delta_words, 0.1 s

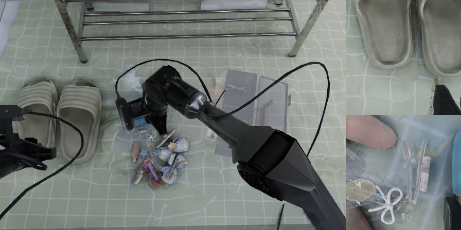R -59 747 370, -17 97 15, -34 -20 92, 7. L -288 593 226, -1 86 50, 100 -1 2, 20. Camera 761, 0 89 45, 100 0 0

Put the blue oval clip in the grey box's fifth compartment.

R right 1 up 29 near 1 tipaway 1 tipleft 1 close 5 L right 0 tipaway 0 close 1
